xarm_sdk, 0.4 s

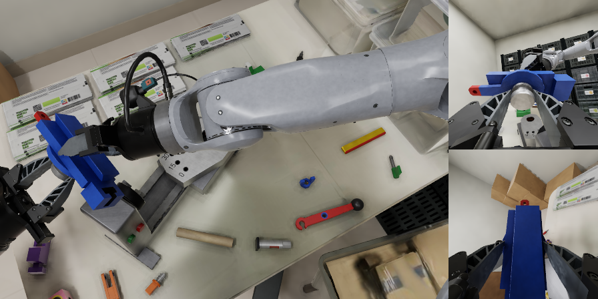R 452 95 287, 38 84 -40, 21 -49 -84, 66. L 449 125 268, 19 -94 29, -97 -23 -12, 40. Camera 117 23 809, 41 -21 -89, -47 -89 0
right.set_servo_cartesian([452.4, 95.3, 287.3, -115.2, -21.4, -14.5])
right.set_gripper_position(680)
left.set_servo_cartesian([449.1, 125.0, 268.3, -22.3, -71.8, 124.6])
left.set_gripper_position(413)

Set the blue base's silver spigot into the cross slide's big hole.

right.set_servo_cartesian([452.1, 94.8, 285.4, -115.5, -21.3, -14.5])
right.set_gripper_position(265)
left.set_servo_cartesian([448.2, 133.9, 266.5, -22.3, -71.8, 124.5])
left.set_gripper_position(524)
